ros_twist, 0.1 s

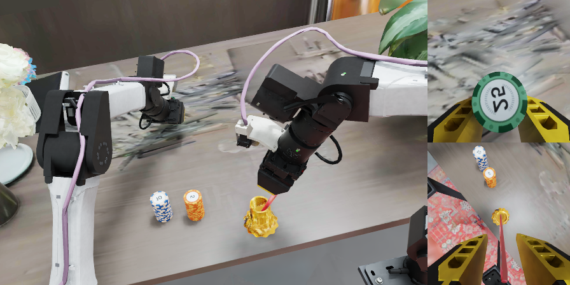R 174 -70 179, 25 32 -91, 80 -60 0, 45. L 547 104 59, 58 -22 -78, -35 -94 0, 39. Camera -242 72 701, 71 -7 -70, -19 -98 -9

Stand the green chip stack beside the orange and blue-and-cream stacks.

right_twist: {linear: {x: -0.007, y: -0.039, z: 0.157}, angular: {x: 0.44, y: -0.32, z: -0.08}}
right_gripper: {position: 0.045}
left_twist: {linear: {x: -0.259, y: -0.023, z: 0.113}, angular: {x: 0.02, y: 0.05, z: -0.24}}
left_gripper: {position: 0.000}
